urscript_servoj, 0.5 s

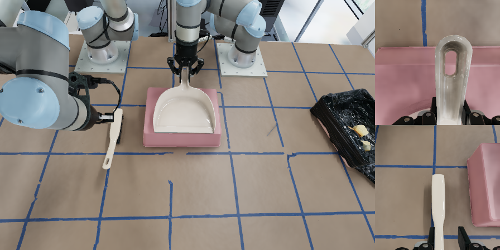R joints 91 -65 70 -69 -90 -179, 541 -226 243, -45 0 -89, -1 100 0, 32. L joints -123 -82 -123 -55 96 -212, 311 43 181, 18 -1 -98, 1 100 0, 31. Camera 874 2 792, -50 7 -86, 3 100 6
servoj([1.5968, -1.1368, 1.2163, -1.2058, -1.5683, -3.1296]) # right
rq_move(162) # right
servoj([-2.1426, -1.4335, -2.1491, -0.9626, 1.6775, -3.7066]) # left
rq_move(166) # left

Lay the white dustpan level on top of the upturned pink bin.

servoj([-2.1487, -1.4535, -2.1723, -0.9222, 1.6779, -3.7061]) # left
rq_move(254) # left
